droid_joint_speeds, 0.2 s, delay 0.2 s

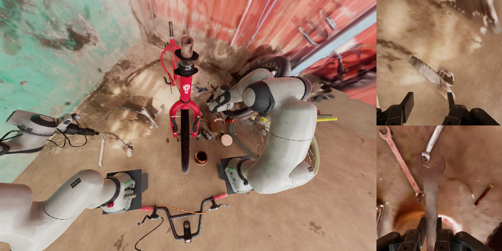R joints 5 51 -3 -117 -3 162 -41, 522 -378 146, -8 -5 -100, 74 -68 -2, 18. L joints 48 27 -9 -133 -16 141 58, 368 631 277, -6 -38 -92, -6 -92 39, 50. Camera 102 -11 1106, 30 -9 -95, -12 -99 6

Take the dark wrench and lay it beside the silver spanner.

[-0.37, -0.40, 0.29, 0.17, 0.36, -0.77, -0.27, 1.00, -0.03, -0.10, -0.20, 0.33, -0.30, -0.74, -0.18, 0.43]
